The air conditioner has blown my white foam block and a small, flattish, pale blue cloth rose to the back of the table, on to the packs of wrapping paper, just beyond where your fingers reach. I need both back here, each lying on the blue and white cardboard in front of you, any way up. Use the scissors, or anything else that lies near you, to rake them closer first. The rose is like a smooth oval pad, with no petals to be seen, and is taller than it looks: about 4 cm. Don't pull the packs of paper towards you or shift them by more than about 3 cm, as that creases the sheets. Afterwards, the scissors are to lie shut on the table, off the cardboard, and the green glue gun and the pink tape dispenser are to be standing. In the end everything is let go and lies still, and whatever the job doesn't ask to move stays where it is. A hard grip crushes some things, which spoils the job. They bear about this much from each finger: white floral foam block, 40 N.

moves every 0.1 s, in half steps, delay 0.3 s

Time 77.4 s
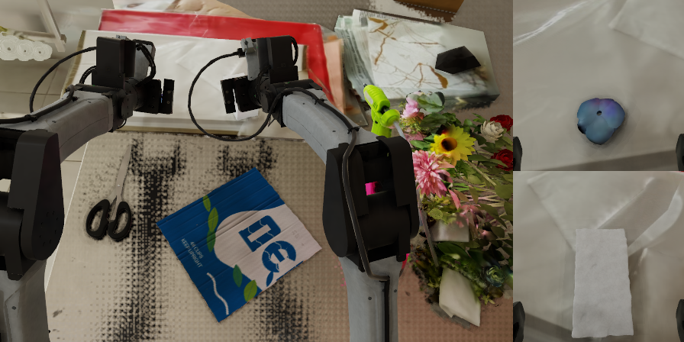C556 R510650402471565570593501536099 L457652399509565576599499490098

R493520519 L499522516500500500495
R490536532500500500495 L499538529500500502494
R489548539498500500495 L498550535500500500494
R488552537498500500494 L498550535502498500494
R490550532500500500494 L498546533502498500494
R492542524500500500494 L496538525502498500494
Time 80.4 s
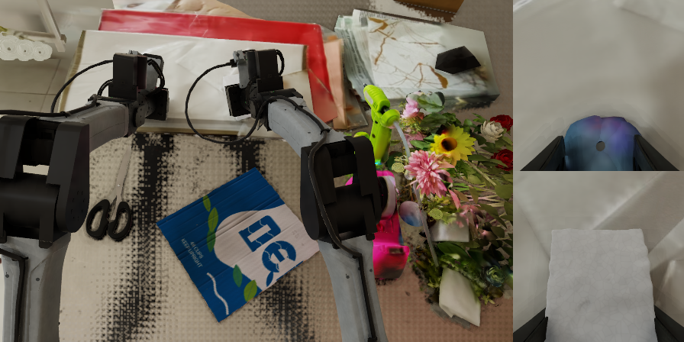C556 R507666413471565570593502536052 L458668408509564576599499489042

R500500500500500500507 L500500500500500500494
L500500500500500500494
L500500500500500500494
L500500500500500500494
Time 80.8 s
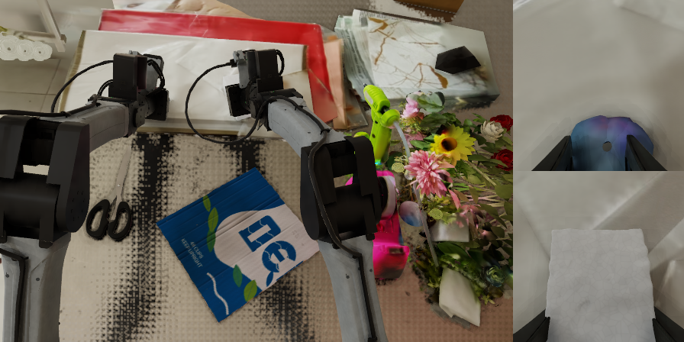C556 R507666413471565570593502536051 L458668408509565576599499489033

L500500500500500500494
L500500500500500500494
L500500500500500500495
L500500500500500500507
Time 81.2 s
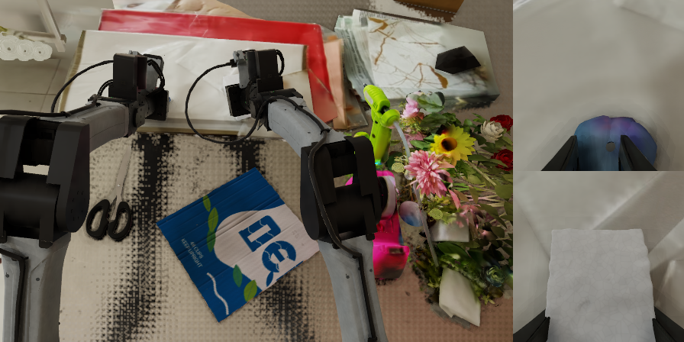C556 R507666413471565570593502536051 L458668408509565576599499489027

hold
hold
hold
hold
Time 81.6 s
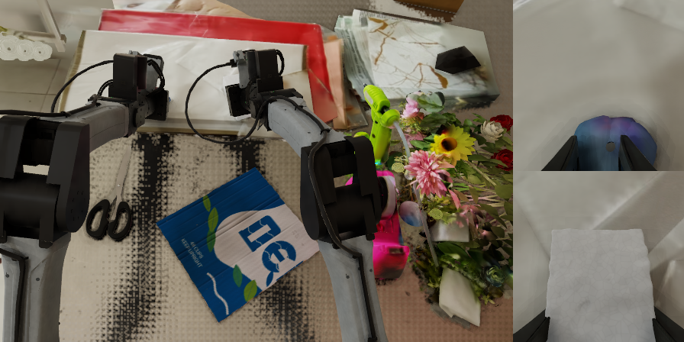C556 R507666413471565570593502536051 L458668408509565576599499489027

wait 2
R500480498 L500482498
R501462496 L499464496
R504434487 L502434487
R505406481 L502398487
R509378462 L503370471508500501500
R511354449509500503500 L503346463514500499500
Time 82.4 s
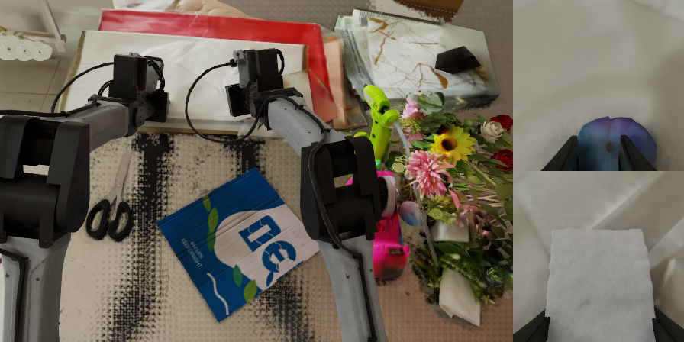C556 R507666412472566569593502536051 L458669407509567574599499489027

R512358441509500503500 L502350455514498499500
R510378443509500503500 L504374453512498500500
R507426458 L505420462508500499500
R507466470 L506458475
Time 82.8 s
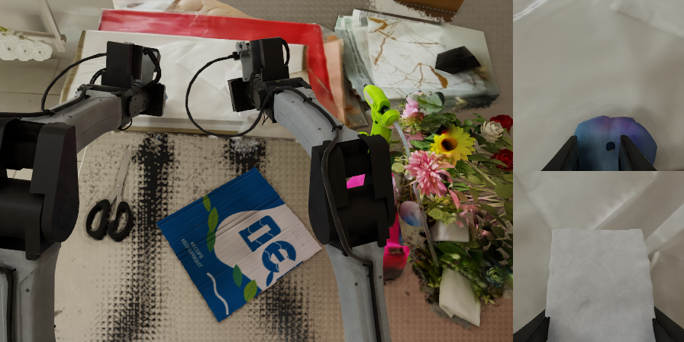C556 R508655407472567569593502536051 L457658402509568573599499489027

R504486479 L505474481
R505486483 L505476485
R503478485 L503472485
R503480485 L504470487
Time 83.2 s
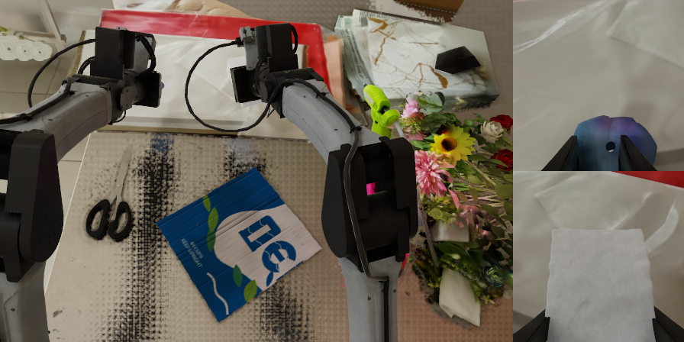C556 R509644403471565571593502537051 L457648399509565575599499489027

R502476487 L504470491
R501474494 L503470495
R499482496 L502484498
R502494498 L500498498
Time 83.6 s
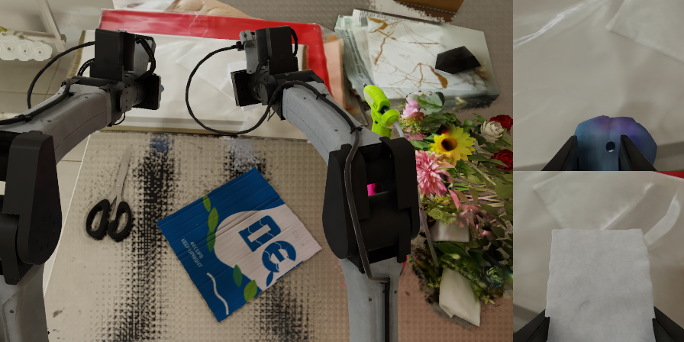C556 R509645402472566570593502536051 L458647397509566575599499489027

R502506498 L500506498
R500510500 L500506500
R500508500 L500504500
R500506500
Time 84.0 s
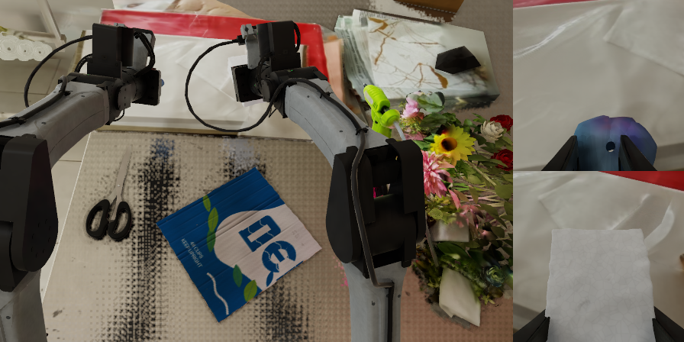C556 R509641401471564571593502536051 L458644397509564576599499489027

R500506500
R500506500
R500504500
R500506500
R500504500
R502508479498498498500
R505508460
R507502438500494500500
R505480428506494501500
R504468440509494503500
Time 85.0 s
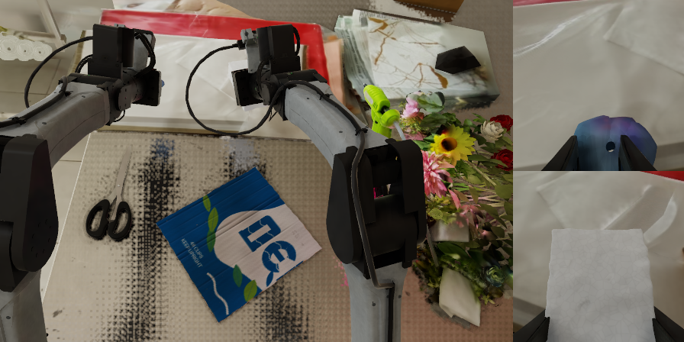C556 R510645399472567569593502536051 L458644397509564576599499489027

R503472438508492501500
R504484432506492501500
R506494422502490500500
R504492420502490500500
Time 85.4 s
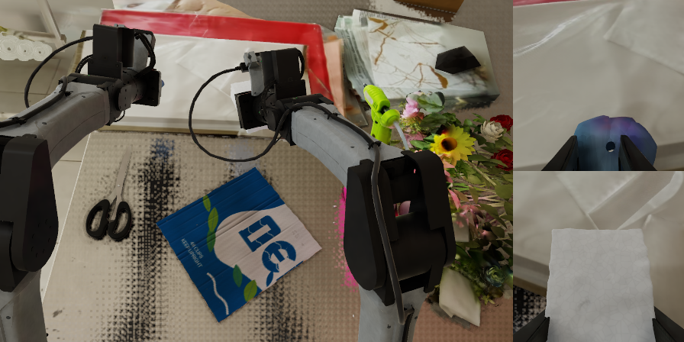C556 R512646387471567568593502537051 L458644397509564576599499489027

R502488422504488499500
R500488423506488501500
R500492421504486501500
R502496418504486499500
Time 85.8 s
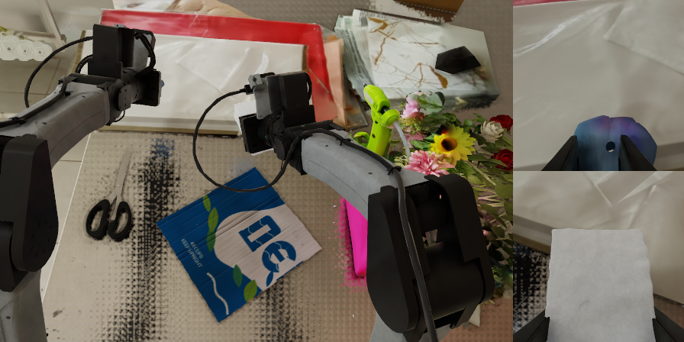C556 R515647373471569566592502539051 L458644397509564576599499489027

R502496420504486499500
R500498421504486499500
R500500423504486501500
R500502423502488502500
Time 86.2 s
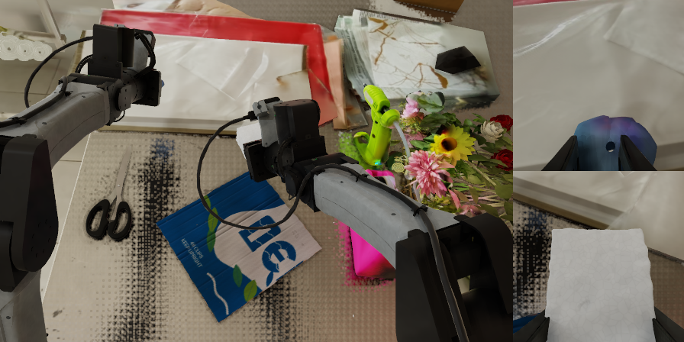C556 R517648358469569565591502542051 L458644397509564576599499489027

R501516427502488502500
R499526429502488502500
R499534437502490500500
R497548450500490500500
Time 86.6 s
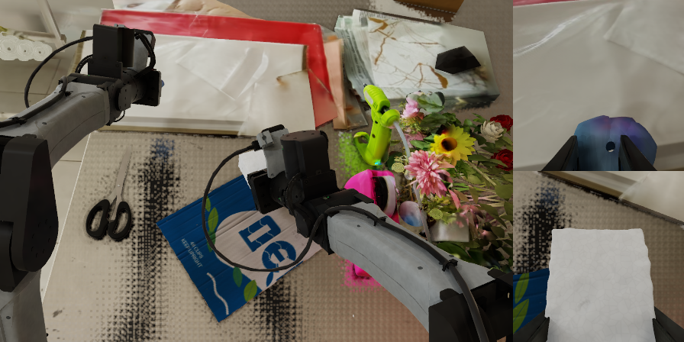C556 R518649344466569564589502545051 L458644397509564576599499489027

R497558460502492500500
R499554470500494500500
R498558478498494498500
R498560490
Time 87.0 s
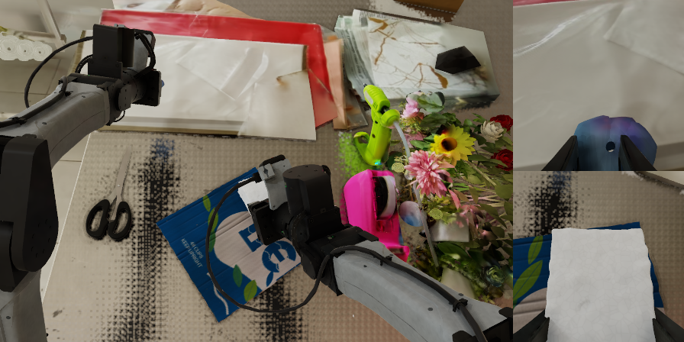C556 R519655334464568564588502548051 L458644397509564576599499489027

R499560492495496497500 L507504481498504500500
R500556490493496495500 L514506463498508500500
R497532494 L526498440500514502500
R497520496 L534470431506520501500
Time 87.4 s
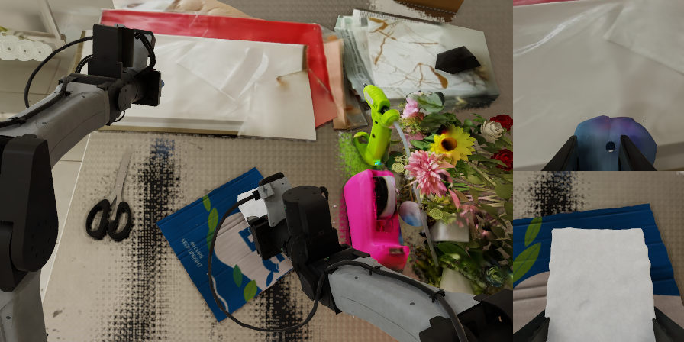C556 R519663331463566565587501549051 L458645397509565576599499489027

R498512498 L531452446512520500500
R498512500500498498538 L533452445512522498500
R498512500500498498538 L535468437508522499500
R498512498498498498519 L535478437506522499500
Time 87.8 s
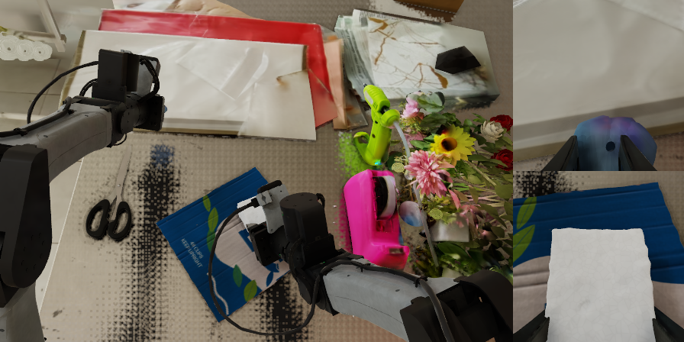C556 R519667330463568563587502549051 L461651386511569572599499485027

R500506498 L539476436506524499500
L539474434508526499500
L536474439508524497500
L537474436508524497500
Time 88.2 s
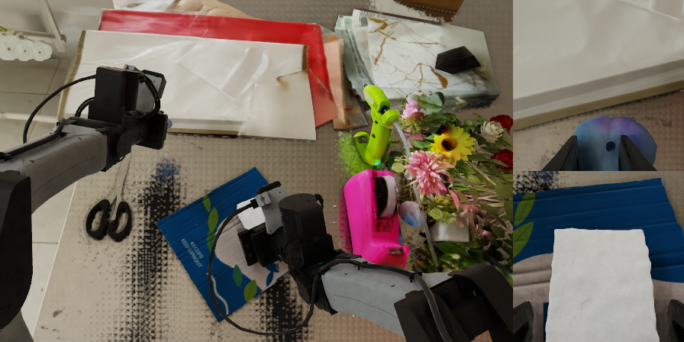C556 R519668330463568563587502549087 L465651375517569571597500477027

L541478432506526497500
L538480438506524497500
R498482500 L540478438508524497500
R498464500 L539482432506524497500
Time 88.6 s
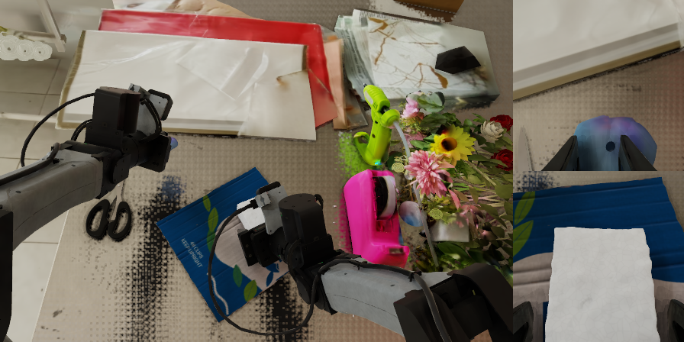C556 R519668330463569563587501550087 L469651363523569568595499468027

R497450505 L537482436506524497500
R495414519511502506500 L539484436506524497500
R500396522511504506500 L543492431506524497500
R502398522513504506500 L540492438506520497500
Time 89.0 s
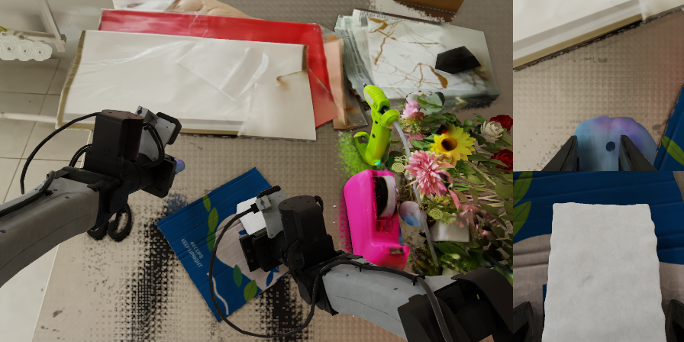C556 R520669327465573559587502550088 L474651352530569565591499459027

R518398521513510506500 L541494446506518497500
R539404513511516504500 L544496451506516497500
R555402512509522504500 L544502449504514497500
R560398516513524504500 L544508453504510497500
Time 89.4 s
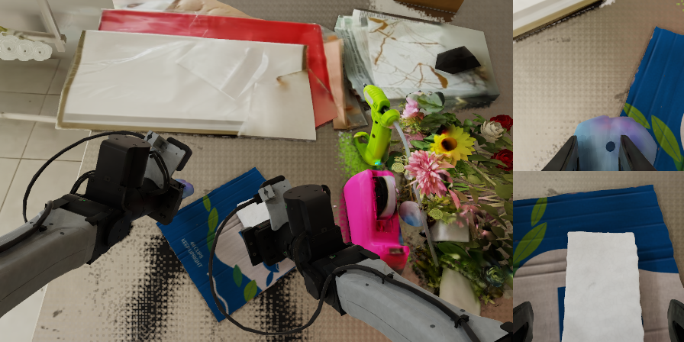C556 R521659327465572559587502550088 L480653340536570562587499451027

R564400515513526504500 L544510460506504497500
R567402510511526504500 L544512462504502497500
R567406508511528502500 L541528468
R565406509511526502500 L540540474504494497500
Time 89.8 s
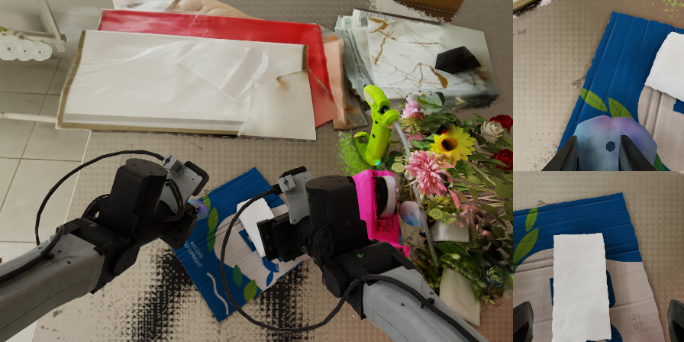C556 R528649325469573561590502543088 L488656331542569558582499443027

R546426510511520502500 L524538486500492500500
R529446513511514504500 L506554491494492503500
R516462511509510503500 L500550502498492500500
R514470510507508503500 L498550502
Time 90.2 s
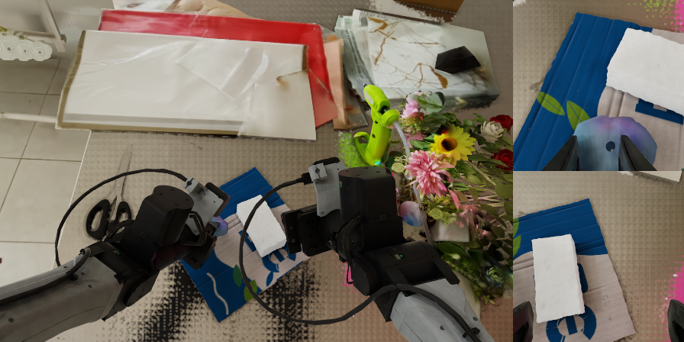C556 R537638324477573564594501533088 L497660325545567559580499440027

R512468510507508503500 L495548497
R512468510509508503500 L496526499
R512468510509508503500 L498512500
R510474508507506503500 L500504502500498500540
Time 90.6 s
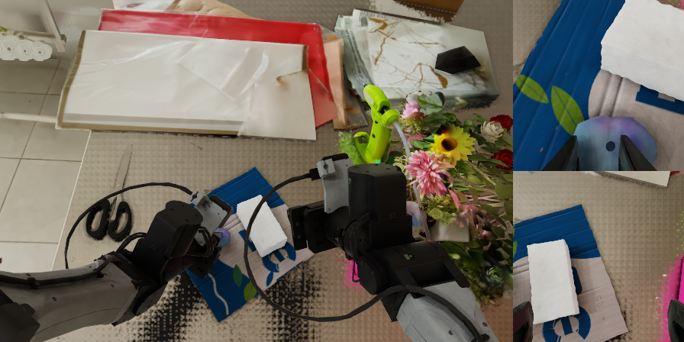C556 R539637324478572565595501531088 L497668324543567560581499442027

R507482507504506501500 L501502504500498500540
R504494501 L500504502500500500529
R502500500 L500504502500500500510
L500502502500500500505
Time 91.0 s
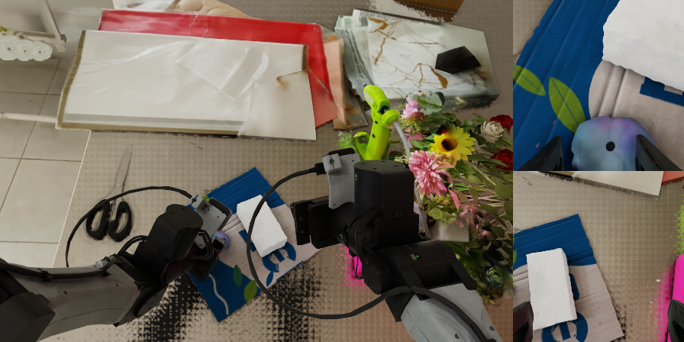C556 R540633325478570568596501529088 L497670324543568560582499442056

hold
hold
hold
hold
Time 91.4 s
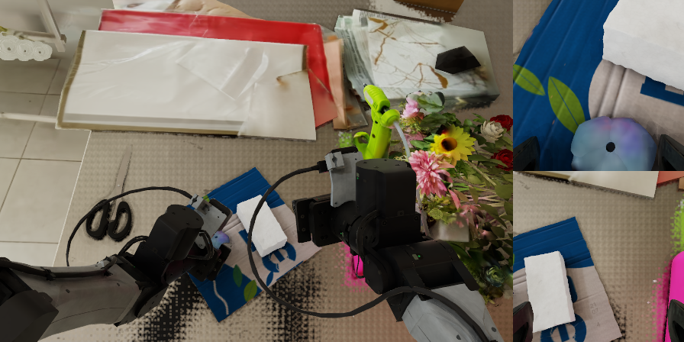C556 R541633326480570569596501527088 L497670324543568560582499443075

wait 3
L500480502
L500462502
L501428504
L507388517511498492500
L512398524514498489500
L499402518513496492500
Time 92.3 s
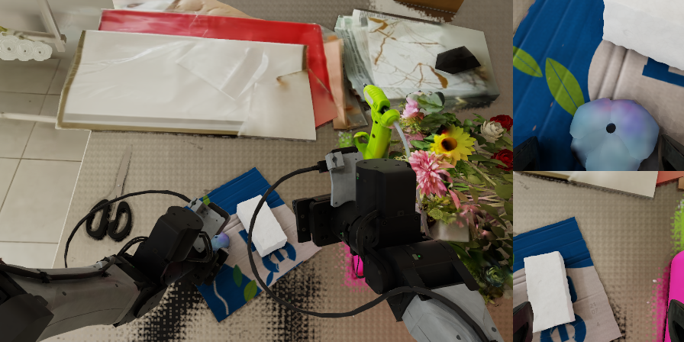C556 R541633326480570569596501527088 L495671321540573556582499443075

L479412506508494497500
L479410506509494494500
L474400515513492492500
L468412512509492494500
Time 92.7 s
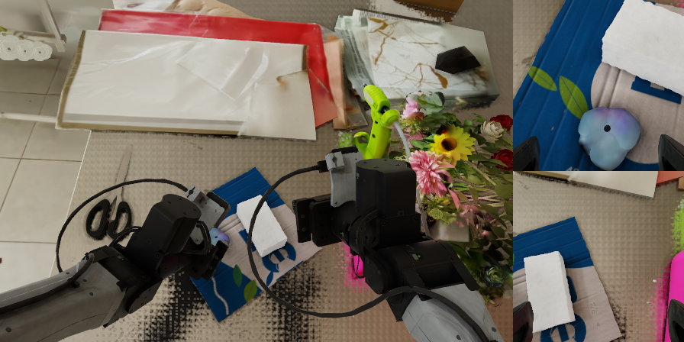C556 R541633326480570569596501527088 L494661321540573556582499443075

L467420508509492494500
L475424511511494494500
L484438511511496494500
L488444510509498494500
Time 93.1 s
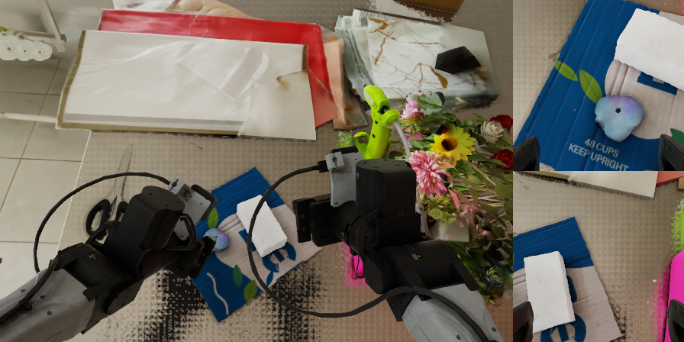C556 R541633326480570569596501527088 L489652319537573558584499446075

L487448506508498497500
L487448508509500496500
L490446510509500496500
L489450508509500496500
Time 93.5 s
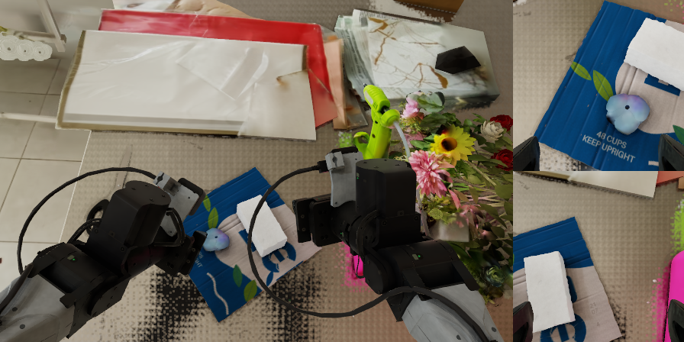C556 R541633326480570569596501527088 L485647319536572559586499449075

L491450508509500496500
L491450508509500494500
L496452509509500494500
L499458508509502494500
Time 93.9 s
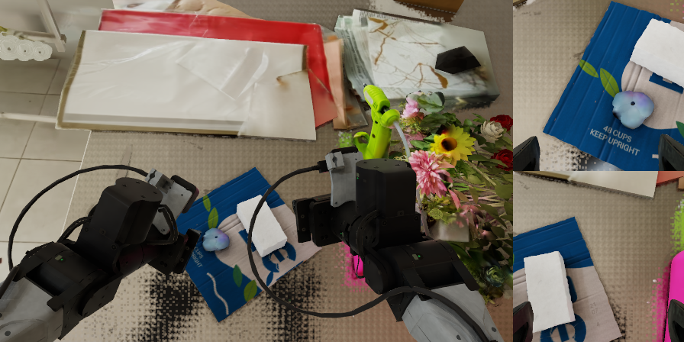C556 R541633326480570569596501527088 L483645318534572560587500451075

L501462508507502495500
L503464508508502497500
L503464508508504497500
L503464508507502495500
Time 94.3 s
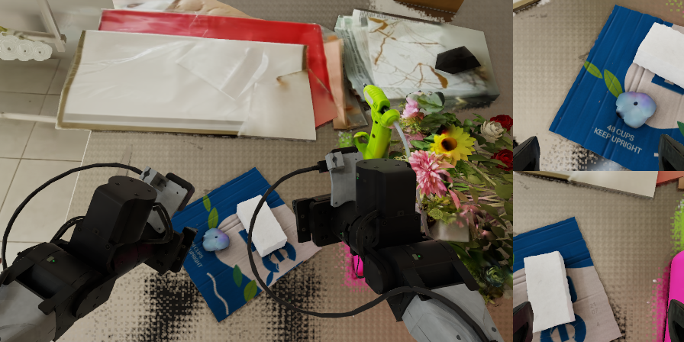C556 R541633326480570569596501527088 L481643318534572561588500452075

L503470506507502495500
L502482502
L500494500
hold
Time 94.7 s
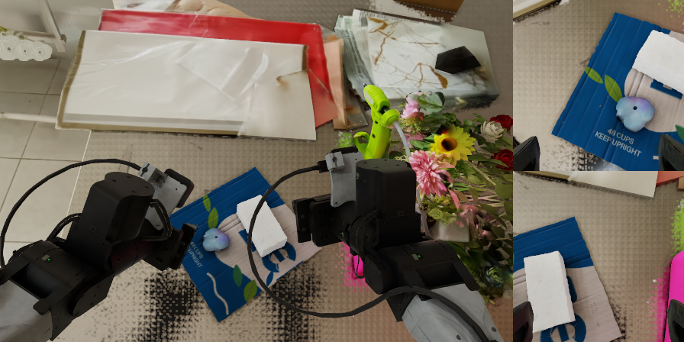C556 R541633326480570569596501527088 L482640319535570562587500451075

hold
hold
hold
hold
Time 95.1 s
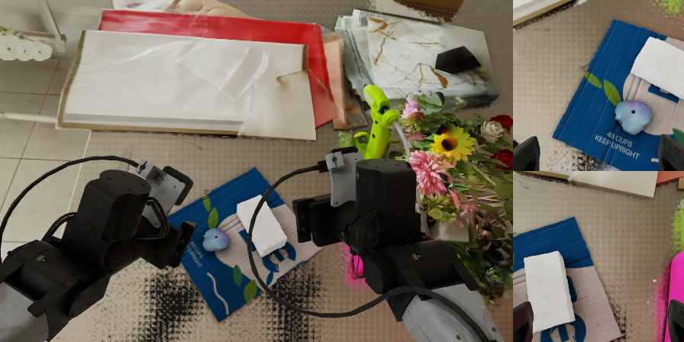C556 R541633326480570569596501527088 L482639319536569563587500451075

hold
hold
hold
hold
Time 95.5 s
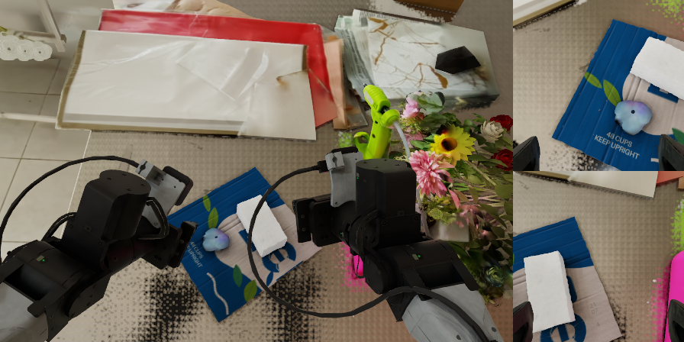C556 R541633326480570569596501527088 L482639319536569563587500451075

hold
hold
hold
hold
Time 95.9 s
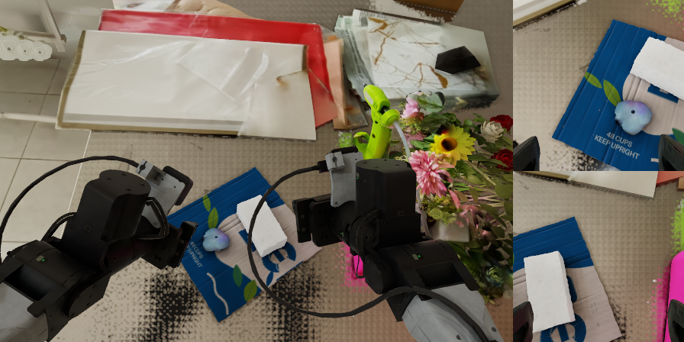C556 R541633326480570569596501527088 L482639319536569563587500451075

hold
hold
hold
hold
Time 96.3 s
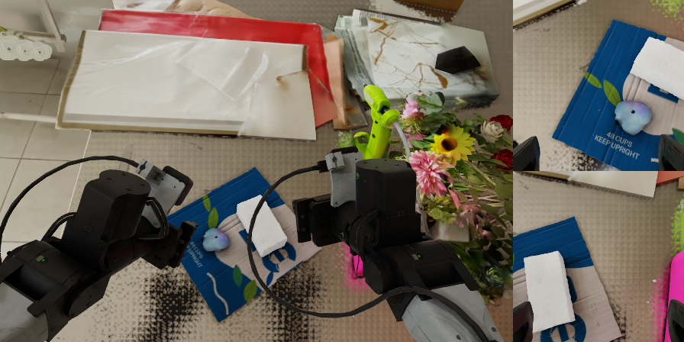C556 R541633326480570569596501527088 L482639319536569563587500451075

done
